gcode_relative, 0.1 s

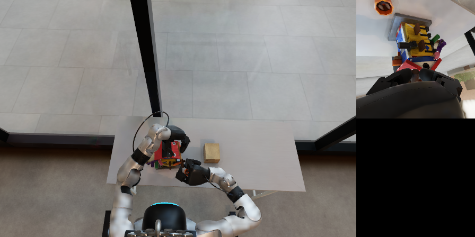R 264 -65 189, 61 51 -61, -49 84 22, 13, tips -19 79 126, -19 96 121, -51 43 53. L 303 -36 267, -66 -10 -75, 42 -87 -26, 28, tips 20 63 126, 16 94 125, 47 33 51. Camera 31 -30 1110, 45 -1 -89, 0 -100 2

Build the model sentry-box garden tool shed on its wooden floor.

T1 G91 G1 X-0.3 Y-0.1 Z-0.5 A0.0 B0.0 C0.0 S0.0
T2 G91 G1 X2.8 Y-2.9 Z-4.6 A0.0 B0.0 C0.0 S25.4
